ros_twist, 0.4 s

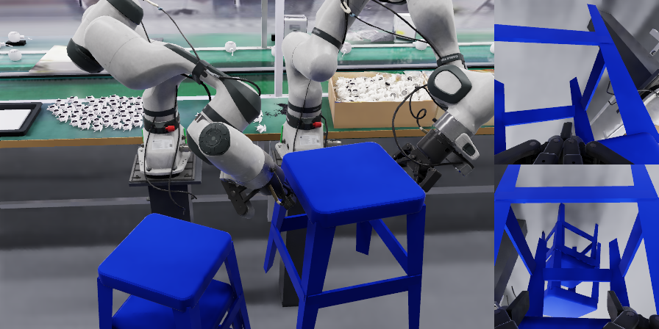R -449 -409 161, -10 62 -77, -99 -15 0, 89. L -487 -134 169, 42 -53 -74, 90 35 26, 0. Camera -1451 34 891, 84 -5 -54, -6 -100 0

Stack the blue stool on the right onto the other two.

right_twist: {linear: {x: -0.013, y: 0.022, z: 0.170}, angular: {x: 0.00, y: 0.02, z: 0.00}}
right_gripper: {position: 0.089}
left_twist: {linear: {x: -0.013, y: 0.025, z: 0.163}, angular: {x: -0.01, y: 0.00, z: 0.00}}
left_gripper: {position: 0.000}
